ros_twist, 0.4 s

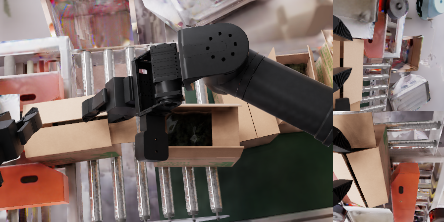R 457 105 328, 5 57 -82, 6 82 57, 46. L 464 241 382, 54 -18 -82, -7 -98 17, 45. Camera 200 19 1209, 27 -5 -96, -18 -98 0

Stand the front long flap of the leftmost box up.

right_twist: {linear: {x: 0.000, y: -0.001, z: 0.002}, angular: {x: 0.00, y: 0.00, z: 0.00}}
right_gripper: {position: 0.045}
left_twist: {linear: {x: 0.000, y: 0.000, z: 0.000}, angular: {x: 0.00, y: 0.00, z: 0.00}}
left_gripper: {position: 0.045}
